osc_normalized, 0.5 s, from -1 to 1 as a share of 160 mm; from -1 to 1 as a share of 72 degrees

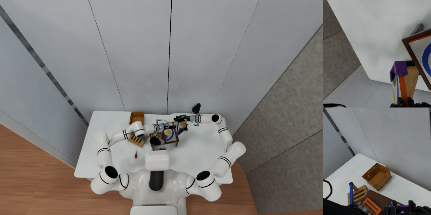R 491 -108 270, 33 74 -59, 70 -61 -37, 26. L 430 -93 253, 41 -67 -61, 36 74 -57, 11. Camera -158 -34 1384, 55 3 -83, 4 -100 -1

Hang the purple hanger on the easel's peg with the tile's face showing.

[0.000, 0.000, 0.000, 0.000, 0.000, 0.000, 1.00, -0.014, -0.039, -0.064, 0.016, 0.054, -0.036, 1.00]
